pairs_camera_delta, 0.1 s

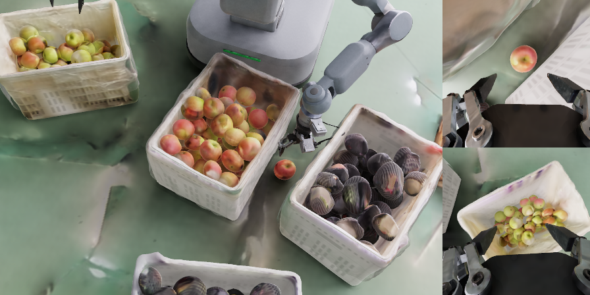R -564 -499 1526, -20 76 61, -97 -25 0, 101. L 269 26 1599, -15 62 77, -95 14 -29, 101. Camera 1496, 4 -50 -86

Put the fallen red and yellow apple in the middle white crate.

R: position x=+0 y=+0 z=+0 grip=+1 | L: position x=-4 y=+4 z=-2 rotation rx=+0.5 ry=-0.6 rz=-0.6
